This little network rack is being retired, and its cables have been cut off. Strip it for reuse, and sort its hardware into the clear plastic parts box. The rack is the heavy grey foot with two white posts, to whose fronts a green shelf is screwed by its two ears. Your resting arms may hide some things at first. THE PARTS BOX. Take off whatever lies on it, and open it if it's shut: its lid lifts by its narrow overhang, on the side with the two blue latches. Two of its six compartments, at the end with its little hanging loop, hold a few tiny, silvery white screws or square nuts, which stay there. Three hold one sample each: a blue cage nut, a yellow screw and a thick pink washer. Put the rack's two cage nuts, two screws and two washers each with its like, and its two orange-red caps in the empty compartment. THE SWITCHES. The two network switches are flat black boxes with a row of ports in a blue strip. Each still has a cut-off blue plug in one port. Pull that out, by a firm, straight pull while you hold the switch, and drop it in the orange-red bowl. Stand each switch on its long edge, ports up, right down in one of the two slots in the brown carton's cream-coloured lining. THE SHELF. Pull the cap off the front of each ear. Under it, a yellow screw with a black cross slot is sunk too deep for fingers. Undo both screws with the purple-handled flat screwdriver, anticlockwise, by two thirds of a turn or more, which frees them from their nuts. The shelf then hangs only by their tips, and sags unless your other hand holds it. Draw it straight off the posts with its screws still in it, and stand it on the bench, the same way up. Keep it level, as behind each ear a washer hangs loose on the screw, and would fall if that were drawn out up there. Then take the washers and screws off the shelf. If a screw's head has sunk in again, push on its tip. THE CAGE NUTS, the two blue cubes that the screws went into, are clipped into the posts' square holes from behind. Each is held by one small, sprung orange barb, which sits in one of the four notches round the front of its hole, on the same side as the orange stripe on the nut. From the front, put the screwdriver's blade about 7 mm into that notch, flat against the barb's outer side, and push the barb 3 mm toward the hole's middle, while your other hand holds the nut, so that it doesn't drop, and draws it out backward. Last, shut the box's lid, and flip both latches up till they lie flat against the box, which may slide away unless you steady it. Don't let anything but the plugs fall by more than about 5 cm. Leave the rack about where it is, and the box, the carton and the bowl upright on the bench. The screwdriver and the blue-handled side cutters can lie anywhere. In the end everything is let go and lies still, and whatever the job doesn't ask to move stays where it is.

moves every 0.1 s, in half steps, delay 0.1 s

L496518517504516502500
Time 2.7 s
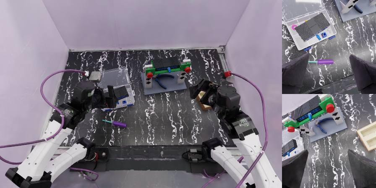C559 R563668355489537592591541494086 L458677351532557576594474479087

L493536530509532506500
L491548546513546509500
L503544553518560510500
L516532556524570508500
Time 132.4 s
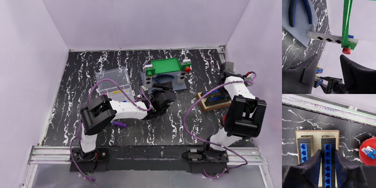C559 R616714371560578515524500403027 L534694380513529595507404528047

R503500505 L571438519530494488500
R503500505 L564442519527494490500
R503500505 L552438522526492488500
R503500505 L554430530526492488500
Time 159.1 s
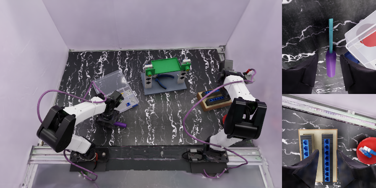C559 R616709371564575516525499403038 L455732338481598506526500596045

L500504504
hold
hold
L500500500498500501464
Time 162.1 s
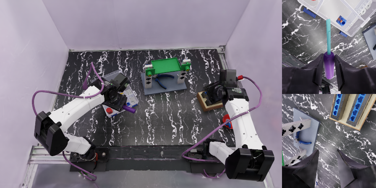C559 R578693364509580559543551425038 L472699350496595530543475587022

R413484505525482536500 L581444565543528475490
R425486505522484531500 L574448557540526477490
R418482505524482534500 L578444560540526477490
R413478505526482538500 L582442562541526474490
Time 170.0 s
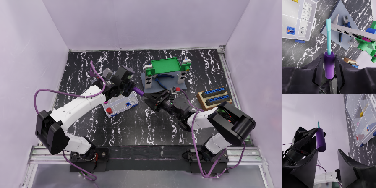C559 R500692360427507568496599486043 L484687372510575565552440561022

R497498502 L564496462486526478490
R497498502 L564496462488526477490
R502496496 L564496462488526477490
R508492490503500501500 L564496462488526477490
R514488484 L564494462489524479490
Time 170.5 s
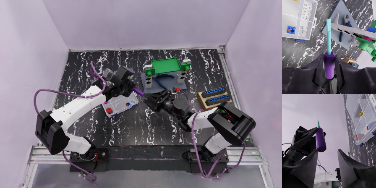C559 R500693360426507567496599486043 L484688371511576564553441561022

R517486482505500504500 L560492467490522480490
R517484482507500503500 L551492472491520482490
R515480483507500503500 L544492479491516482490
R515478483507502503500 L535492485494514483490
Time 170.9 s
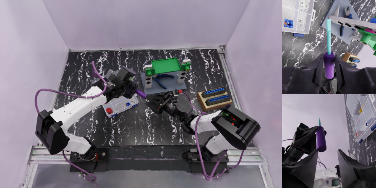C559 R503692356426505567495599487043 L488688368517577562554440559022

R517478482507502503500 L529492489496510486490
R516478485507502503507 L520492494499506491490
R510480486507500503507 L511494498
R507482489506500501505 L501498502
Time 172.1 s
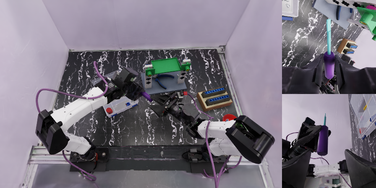C559 R508688352426502567493599489074 L496686364532577556553437556022

R495482503 L478504514504492510490
R495480503 L487502506502496506490
R494480502 L495500503
R497484502
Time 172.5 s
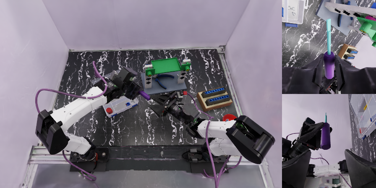C559 R507687352426502567493599489074 L493687366526577558553438558022

R498494501
L503498501
L504498500
hold
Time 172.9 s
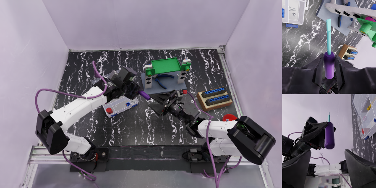C559 R507685352426500567492599491074 L492687366526577558553438558022

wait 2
R495502503
R491502508
R488502510
R485502514
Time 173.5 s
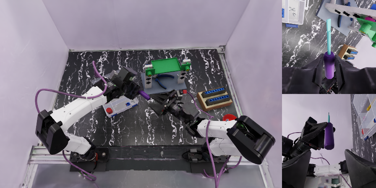C559 R507685353426501567493599491074 L493687366526577558553438558022

R484498512
R484494512
R484490512502500506495
R486486511502500506495
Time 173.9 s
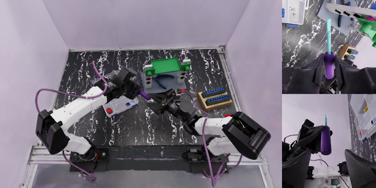C559 R504687355426503567495599489074 L493687366526577558553438558022

R484488512502500506490
R484486512504500507493
R484488512503500505489
R484490512502500506493
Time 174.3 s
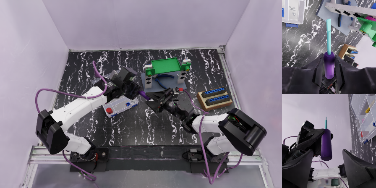C559 R502687357426503567495599489063 L493687366526577558553438558022

R485486510502500506490
R483486511503500505494
R483490511502500506490
R484490512502500506493
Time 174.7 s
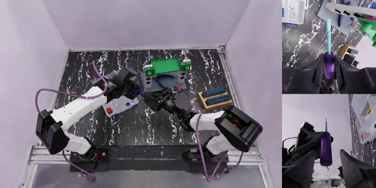C559 R500687359425503567494599489052 L493687366526577558553438558022

R485492514502500506489
R486490511502500506493
R486488511503500505495
R486490511502500506500
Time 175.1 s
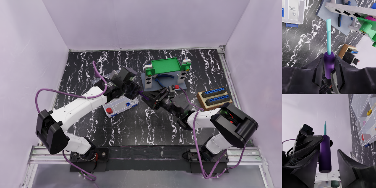C559 R498687361425503566495599489041 L493687366526577558553438558022

R489490509502500506500
R493492504502500506500
R496490500502500506500
R497488499502500506500
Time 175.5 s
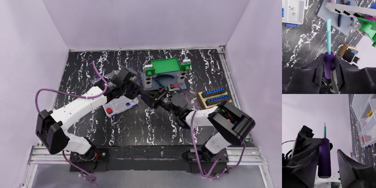C559 R497688362425503567495599489041 L493687366526577558553438558022

R497490499502500506500
R497490499
R497492499
R498492501
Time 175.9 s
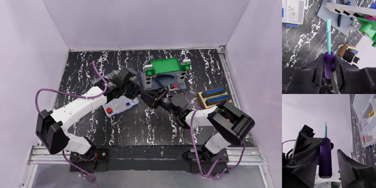C559 R496687362425502566494599490041 L493687366526577558553438558022

R500494500
hold
hold
hold
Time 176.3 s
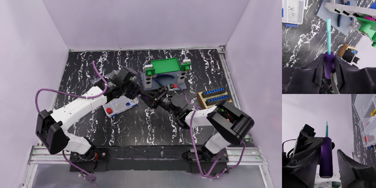C559 R496686362425501566492599490041 L493687366526577558553438558022

hold
R501500502500502500460
R501500502500502500460
R500500500502500499473
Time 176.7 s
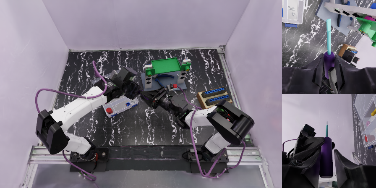C559 R496686362425500566492599490025 L493687366526577558553438558022

R500504500501500497480
R500504500501500497479
R500504500501500497479
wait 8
L500500500500500500519
L500500500500500500519
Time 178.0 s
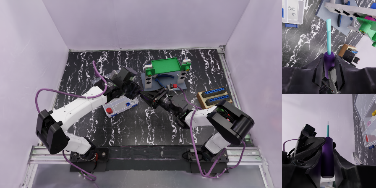C559 R496686362425500566491599490022 L493687366526577558553438558023

L500500500500500500517
R500496500
R500492500
R500490500
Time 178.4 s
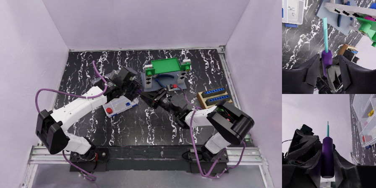C559 R496687362425502566494599490022 L493687366526577558553438558040

R500490500
R500490500 L493484485
R500492500 L487468473
R500492500 L480452461
R500492500 L473436451
R500492500 L477446460
R500492500 L479470471
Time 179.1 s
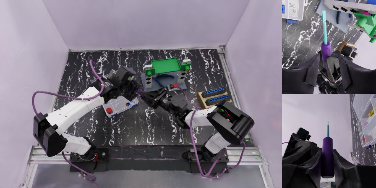C559 R496687362425502566494599490022 L492681362528576558553437557040

R500494500 L483494485496496505500
R500496500 L485508488497496507500
L489504490499496506500
L491502494
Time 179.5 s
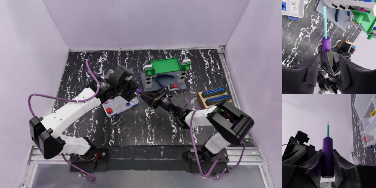C559 R496687362425501566493599491022 L491678360528576558553437557040

L491502494
L493500497
L494498499
L499496498
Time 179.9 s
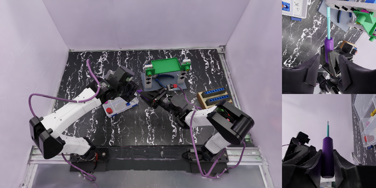C559 R496686362425501566493599491022 L490679360525577558553439558040

L499496498
L502496499
hold
hold
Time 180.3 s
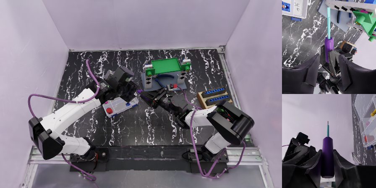C559 R496686362425501566493599491022 L489678360525577559553438558040

hold
R512498500501516497490 L514484500507514503500
R523498499500530493490 L527466502516528506500
R535498499501542490490 L537450503525538510500
R547510503498550485490 L544444503529546512500
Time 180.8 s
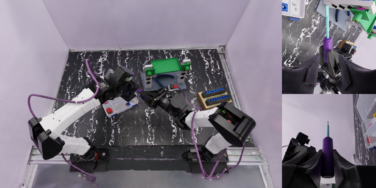C559 R496683361428498570490599493022 L491676359528575560556437553040

R554532511495556477490 L548448505530550514500
R556548514492560472490 L550450508531550516500
R559552515492562469490 L560456512532552517495
R563552514492562469490 L565462513532554517495
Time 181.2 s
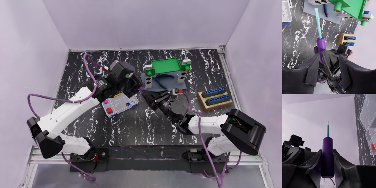C559 R500679359444498583490599496022 L496666359536568564568434532040

R565550516492560469490 L573472518534554516495
R563546514495558470490 L576482523533554515500
R558542513496550472490 L578494529535556514500
R550536511496542474490 L580502532535556514500
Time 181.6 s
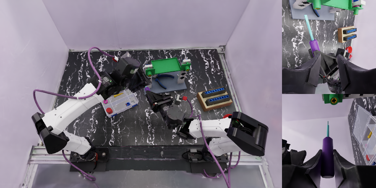C559 R505681359465502594495600496022 L504662361545562564577437507035

R541530512495534477490 L579510535536556513500
R531526509496526479490 L578512538537556510500
R523524507497518481490 L577512539539556509500
R517526504497512483490 L575514540540556508500
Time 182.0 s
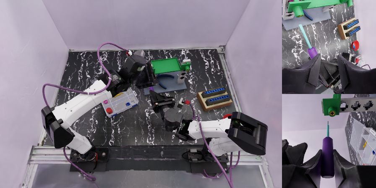C559 R509681360479503598498600496022 L513665365555558560581444481035

R512526504497508483490 L573516541540556508495
R508526502497504483490 L571518545540556508495
R506526501497504483490 L565518551539556509495
R504524502497502483490 L563516555540556508500
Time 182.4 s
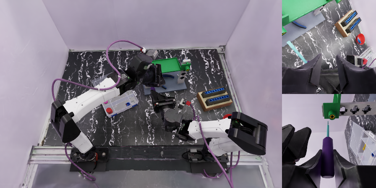C559 R511682361483503598499600497022 L522670369565554553576453455030

R503520501497502488490 L556508559541556505500
R501514502497500492490 L552506560541556505500
R500510500 L547506563541558505500
R500504500 L543508565541558505500
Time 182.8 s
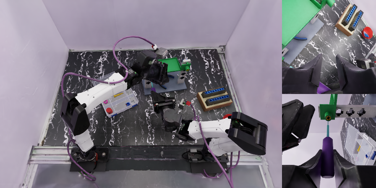C559 R511684361484506599505600495022 L528674376573552545566465433029

L539510565539558506500
L532514565539558509500
L529514560538556507500
L519518549531552509500
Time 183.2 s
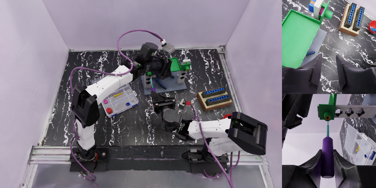C559 R511684361484506599506600495022 L534674386580548536550480416029

L514524536526546507500
L511524529521542508500
L509524522516536506500
L508522521513532506500
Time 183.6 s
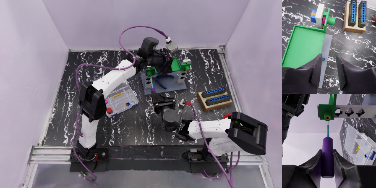C559 R511684361484506599506600495022 L536676393584547528535493406029

L505522518510528505500
L501522513507522503500
L501522513504520502500
L501522513504520502500
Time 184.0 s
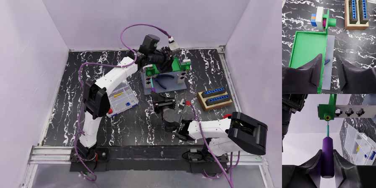C559 R511684361484506599506600495022 L537676395585548523526500404029

L503518517506518501500
L502522515503518501500
L501522509500514500500
L500520507499512498500
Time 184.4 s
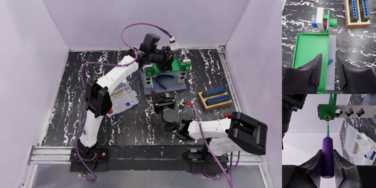C559 R511684361484506599506600495022 L537677397585549520522503402029

L499518506499510498500
L500516504499510498500
L499516506499508498500
L499516506499508498500
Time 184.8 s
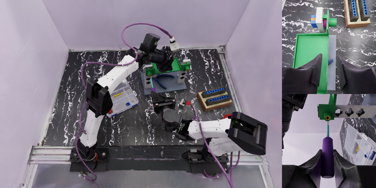C559 R511684361484506599506600495022 L537677397585549519520503402029

L500512504
L503504501
L503498498
L503494498
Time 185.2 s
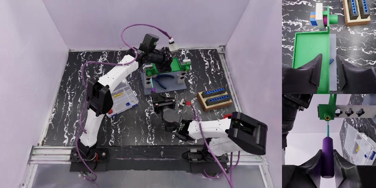C559 R511684361484506599506600495022 L537680398586549516517502401029

L502494499
L502494499
L502494499
L502494499
L502494499
L503494501
L501494502
R499502506499502498490 L500506504499498503500
R499502510 L500518507500500507500
R498500515499504498490 L501528509500500512500
R495496518 L498544508496500517500
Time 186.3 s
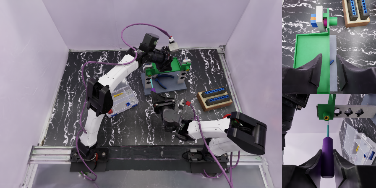C559 R511685361484506598507600495022 L537678398586548516516504401029

R495490522501506502490 L493558504494498520500
R493484523502506503490 L492560498492498521500
R493480519502504503490 L491550494493498519500
R492478517503504505490 L494542494495498518500
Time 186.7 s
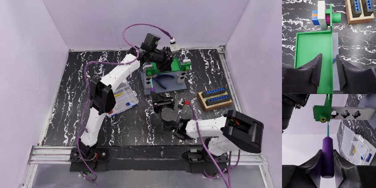C559 R511687363486508599509599493022 L537682400584552516516504401029

R493476519503504505490 L497538495496498517500
R493478519503504505490 L498540494495500515500
R494478516502504503490 L497544492494500516500
R496478512503502505490 L497546492494500516500
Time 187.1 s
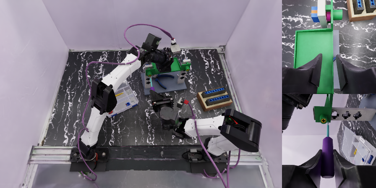C559 R510687364487508599508599493022 L537684400582555516516504401029

R495478510 L497538492494498513500
R495482508 L499532491496500512500
R498484508 L499526491496500509500
R497484507 L497526492496500509500
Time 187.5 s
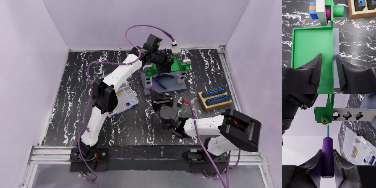C559 R510686365487507599507600494022 L537686400580557516516504401029

R498488504 L497526492495500508500
R498494501 L497526492495500508500
L497524492495500508500
L498522494497500507500
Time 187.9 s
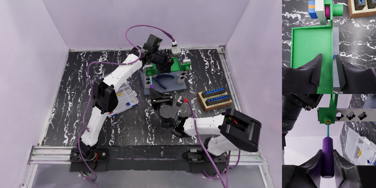C559 R510684365488506599506600495022 L537687400580558515516504401029

L500518496
L499512498
L499510498
L499510498
L499510498
L499510498
L499510498
L499510498
L499510498
L499510498
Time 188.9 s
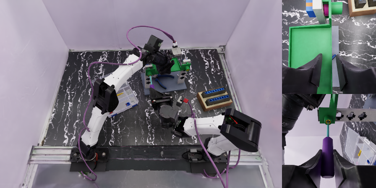C559 R510684365488506599506600495022 L537688399579560515516504401029

L498510497
L498508497
R498502494 L498508497497498502471
R500502488500498500490 L498508497497500502471
R499502484500496500490 L497510495496500500482
R500502481500494500490 L493510507
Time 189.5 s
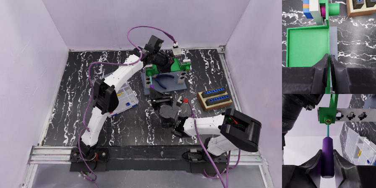C559 R510684365488506599506600495022 L538687398579559514515504401003

R502502485500496500490 L493510507
R504502491 L494510506
R503500498500500500490 L494510506
R502500503 L493510507
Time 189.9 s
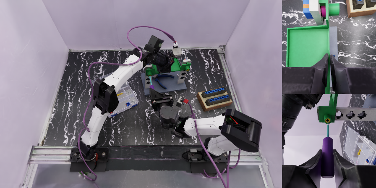C559 R510684365487506599506600495022 L538687398579559514515504401003

R502500506499502498490 L493510507
R499500510 L493510507
R497500507 L493510507
R497500507 L494510506
R500502504 L494510506
R500502504 L494510506
R500502504 L493510507
R500502504 L493510507
R500502504 L493510507
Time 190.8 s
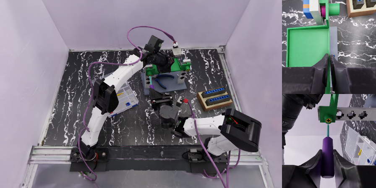C559 R509684365487506599506600495022 L538687398579559514515504401003

R499504503 L494510506
R500504500 L494510506
R500504500 L494510506
L494510506
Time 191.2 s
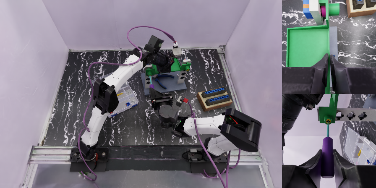C559 R509684365487506599507600495022 L538687398579559514515504401003

L494510506
L494510506
R499500506499502503490 L494508506
R496500509500504500490 L496506505
R496500509 L498504504
R499498506 L499502503
